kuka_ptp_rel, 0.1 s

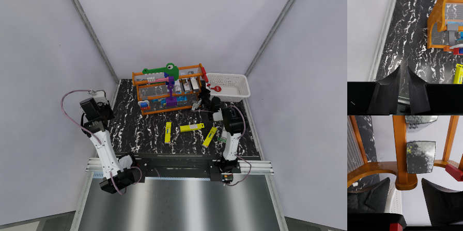R joints 10 120 53 67 -24 -90, 532 -168 157, 82 57 0, 0 0 100, 67. L joints 28 55 70 -51 12 9, 246 402 297, 80 19 -57, 23 -97 0, 14. Camera -152 17 975, 49 2 -87, 3 -100 -1

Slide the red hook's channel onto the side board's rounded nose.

R: PTP_REL {A1 0.13, A2 -0.07, A3 -0.17, A4 -0.15, A5 0.33, A6 -0.02}
R: GRIP(61.7)
L: GRIP(13.9)
